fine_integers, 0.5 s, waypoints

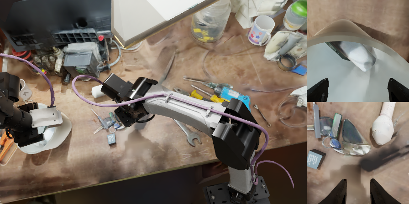R 307 -7 117, 23 13 -96, 46 -89 -1, 26. L 299 282 168, 14 -6 -99, -98 -11 -13, 66. Camera -18 -19 857, 44 -9 -90, -20 -98 0
30724,-662,11743,-29606,-7190,-3928,2613,29857,28240,16767,-22939,20557,-2206,6597

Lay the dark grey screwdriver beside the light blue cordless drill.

32744,9742,11861,-28962,-7428,-5517,2690,24295,29583,23548,-28642,14183,-5951,6618
